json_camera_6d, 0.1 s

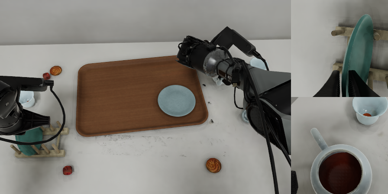R 230 -96 765, 56 3 83, 59 69 -42, 92. L -312 78 627, -24 37 90, 97 4 24, 9. Camera 672, -2 -56 -83
{"right": {"position": [0.230, -0.096, 0.765], "rotation": [0.583, -0.723, -0.371, 0.588, 0.690, -0.422], "gripper": 0.092}, "left": {"position": [-0.312, 0.078, 0.627], "rotation": [-0.053, -0.927, 0.372, 0.969, 0.043, 0.244], "gripper": 0.009}}

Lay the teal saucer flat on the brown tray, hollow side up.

{"right": {"position": [0.219, -0.108, 0.733], "rotation": [0.570, -0.769, -0.290, 0.645, 0.637, -0.421], "gripper": 0.093}, "left": {"position": [-0.312, 0.078, 0.627], "rotation": [-0.053, -0.927, 0.372, 0.969, 0.043, 0.244], "gripper": 0.000}}
